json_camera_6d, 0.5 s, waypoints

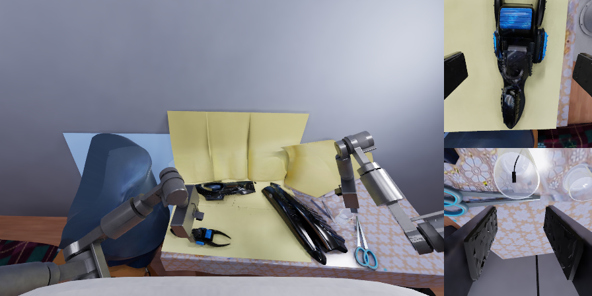R 558 245 815, 45 77 45, 37 -61 70, 40. L -107 323 778, 16 76 63, -12 65 -75, 94. Base. Camera 841, -1 -76 -65
{"right": {"position": [0.558, 0.245, 0.815], "rotation": [-0.816, 0.148, 0.559, 0.367, -0.615, 0.698], "gripper": 0.040}, "left": {"position": [-0.107, 0.323, 0.778], "rotation": [0.979, -0.047, -0.196, -0.118, 0.653, -0.748], "gripper": 0.094}, "base": [0.000, 0.000, 0.000]}

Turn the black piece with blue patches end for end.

{"right": {"position": [0.557, 0.245, 0.815], "rotation": [-0.816, 0.147, 0.559, 0.368, -0.615, 0.698], "gripper": 0.040}, "left": {"position": [-0.094, 0.334, 0.781], "rotation": [0.983, -0.012, -0.185, -0.134, 0.644, -0.753], "gripper": 0.094}, "base": [0.000, 0.000, -0.001]}
